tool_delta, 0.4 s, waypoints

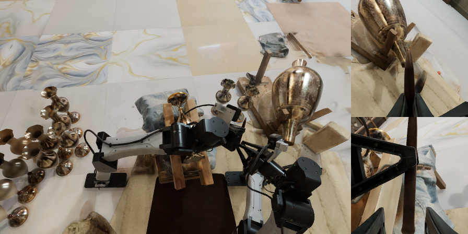R 232 564 224, -57 19 80, 75 50 42, 37. L 224 533 268, 87 31 39, 50 -52 -69, 8. Camera 942, 1 86 51, 100 -1 0

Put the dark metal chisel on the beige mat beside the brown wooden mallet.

R497500515503498502494 L500500500500500500492
